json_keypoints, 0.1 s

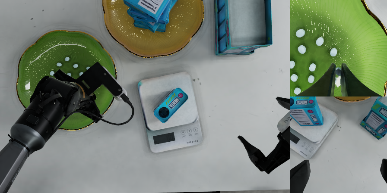R 233 -244 182, 41 39 -82, 69 -72 0, 100. L 298 134 32, 0 -2 -100, -77 -64 2, 6. Camera 288 -29 805, 0 2 -100, -4 -100 -2
{"right": {"points": [183.5, -291.2, 280.6, 191.4, -200.9, 181.7, 274.1, -287.6, 181.7]}, "left": {"points": [298.5, 136.1, 151.6, 288.0, 125.4, 31.8, 308.2, 142.1, 31.4]}}

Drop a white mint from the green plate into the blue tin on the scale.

{"right": {"points": [183.4, -291.2, 280.4, 191.3, -200.9, 181.5, 274.0, -287.6, 181.5]}, "left": {"points": [283.7, 106.6, 209.0, 280.3, 89.0, 89.7, 299.0, 104.1, 89.4]}}
